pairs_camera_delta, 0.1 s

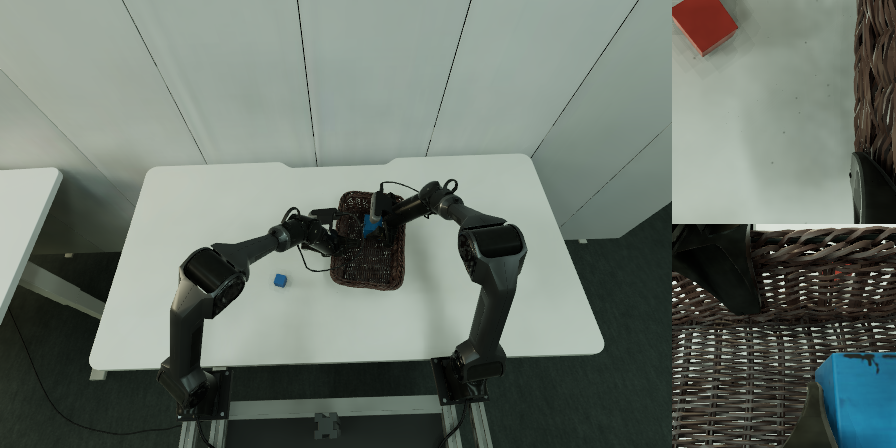R 103 10 1010, -61 33 72, 12 -86 50, 50. L 11 77 1000, 38 31 87, 92 -7 -38, 10. Camera 998, -2 -51 -86

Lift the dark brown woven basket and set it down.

R: position x=-2 y=+4 z=+6 rotation rx=-1.0 ry=-0.5 rz=+0.4 grip=-34 | L: position x=+0 y=+0 z=+0 rotation rx=+0.1 ry=+0.0 rz=-0.1 grip=-10
